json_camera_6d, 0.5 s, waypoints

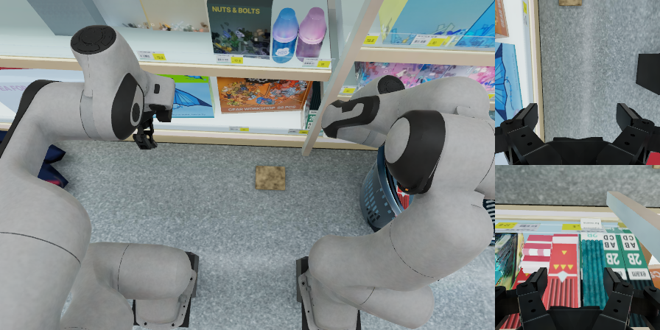R 340 -171 1100, -3 5 100, -100 -3 -3, 61. L -233 -92 803, 1 32 95, -3 95 -31, 85. Camera 1114, 1 -34 -94
{"right": {"position": [0.340, -0.171, 1.100], "rotation": [-0.025, 0.999, -0.047, -0.999, -0.026, -0.027], "gripper": 0.061}, "left": {"position": [-0.233, -0.092, 0.803], "rotation": [0.999, 0.027, -0.025, -0.033, 0.949, -0.315], "gripper": 0.085}}

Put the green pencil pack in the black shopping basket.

{"right": {"position": [0.321, -0.176, 1.141], "rotation": [-0.001, 0.998, 0.055, -0.994, 0.006, -0.110], "gripper": 0.061}, "left": {"position": [-0.233, -0.092, 0.803], "rotation": [0.999, 0.026, -0.025, -0.033, 0.949, -0.315], "gripper": 0.085}}
